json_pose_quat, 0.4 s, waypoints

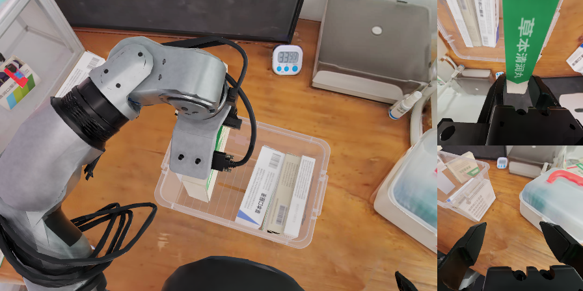R 172 -269 190, 72 36 -59, 40 -92 -8, 82. L 308 84 273, 25 -4 -97, 3 100 -4, 32. Camera 111 31 722, 32 8 -94, 23 -97 0
{"right": {"position": [0.172, -0.269, 0.190], "rotation": [0.126, -0.878, -0.163, -0.433], "gripper": 0.082}, "left": {"position": [0.308, 0.084, 0.273], "rotation": [0.125, 0.011, 0.992, -0.019], "gripper": 0.032}}

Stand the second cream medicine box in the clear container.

{"left": {"position": [0.304, 0.036, 0.271], "rotation": [0.136, 0.028, 0.990, -0.020], "gripper": 0.000}}
